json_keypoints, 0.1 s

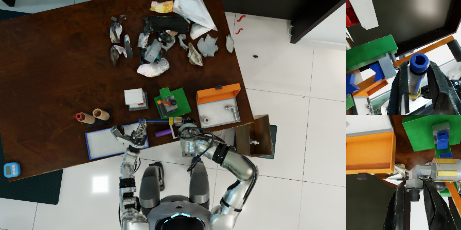R 342 -58 191, 49 -5 -87, 5 100 -3, 19. L 351 107 164, 82 -40 41, -43 5 90, 18. Camera 261 5 1189, 10 -1 -99, -5 -100 0
{"right": {"points": [282.7, -51.3, 295.6, 340.9, -77.0, 192.0, 342.7, -38.5, 190.7]}, "left": {"points": [252.4, 154.7, 114.9, 342.5, 107.6, 181.3, 358.7, 105.7, 147.4]}}

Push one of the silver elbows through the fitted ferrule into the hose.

{"right": {"points": [281.1, -45.3, 298.0, 341.0, -56.7, 194.1, 341.4, -36.7, 194.0]}, "left": {"points": [253.4, 154.2, 115.3, 345.4, 103.6, 174.2, 354.0, 102.2, 156.2]}}
